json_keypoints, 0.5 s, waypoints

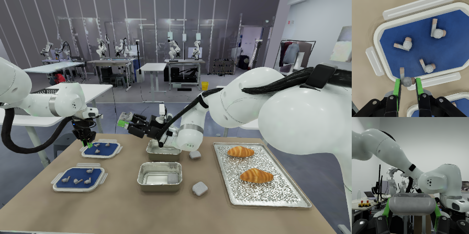R 461 172 297, -12 89 43, 99 14 0, 60. L 601 438 68, 1 0 -100, -30 -95 0, 23. Camera -83 -43 575, 90 0 -44, 1 -100 1
{"right": {"points": [475.4, 65.2, 245.0, 420.9, 166.8, 297.2, 500.3, 177.8, 297.1]}, "left": {"points": [600.4, 437.4, 187.8, 594.8, 417.0, 67.7, 607.7, 458.3, 67.9]}}

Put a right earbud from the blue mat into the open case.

{"right": {"points": [475.4, 65.4, 245.0, 440.9, 169.7, 297.2, 480.2, 175.1, 297.2]}, "left": {"points": [556.4, 389.9, 318.1, 559.8, 372.8, 199.0, 552.8, 391.6, 197.8]}}
